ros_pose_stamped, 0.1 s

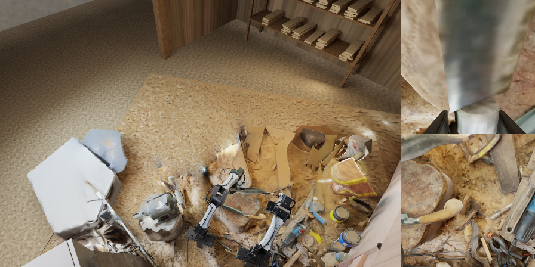R 275 -240 329, 47 -1 -88, -1 -100 0, 98. L 407 87 67, -10 3 -99, -86 -51 7, 34. Camera -429 22 1846, 57 23 -79, 37 -93 0
right_pose: {position: {x: 0.2749, y: -0.2400, z: 0.3290}, orientation: {x: 0.970, y: -0.007, z: 0.242, w: 0.003}}
right_gripper: {position: 0.0982}
left_pose: {position: {x: 0.4070, y: 0.0874, z: 0.0673}, orientation: {x: 0.866, y: -0.497, z: -0.049, w: 0.010}}
left_gripper: {position: 0.0345}

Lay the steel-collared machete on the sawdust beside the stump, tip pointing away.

left_pose: {position: {x: 0.4103, y: 0.1051, z: 0.1016}, orientation: {x: 0.900, y: -0.436, z: -0.009, w: 0.001}}
left_gripper: {position: 0.0000}
